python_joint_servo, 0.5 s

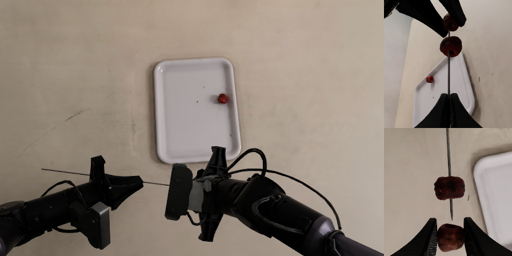R joints 47 89 -56 5 36 -33, 199 -1 132, 20 36 -91, 98 -14 16, 24. L joints 0 80 -13 81 -59 29, 210 118 134, 37 -84 -39, -63 8 -77, 2. Camera 92 8 883, 29 0 -96, 1 -100 0
right.servo_j([0.828, 1.552, -0.972, 0.086, 0.630, -0.572])
right.gripper.move(0.024)
left.servo_j([-0.007, 1.401, -0.223, 1.413, -1.037, 0.501])
left.gripper.move(0.002)

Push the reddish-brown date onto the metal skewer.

right.servo_j([0.853, 1.592, -1.026, 0.060, 0.639, -0.534])
right.gripper.move(0.020)
left.gripper.move(0.000)
